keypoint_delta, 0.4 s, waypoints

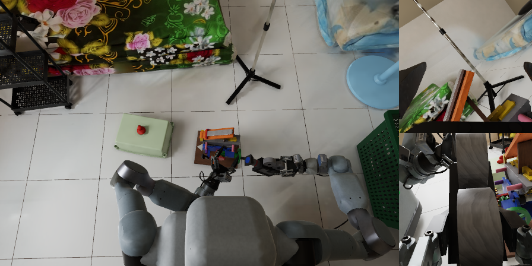R 325 1219 250, -97 24 4, 9 19 98, 48. L 149 1168 313, 51 -23 83, 73 63 -28, 101. Camera 1515, 0 95 32, 100 0 0

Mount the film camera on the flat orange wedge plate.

R426373602559597466532580441 L498501501502503500495497501
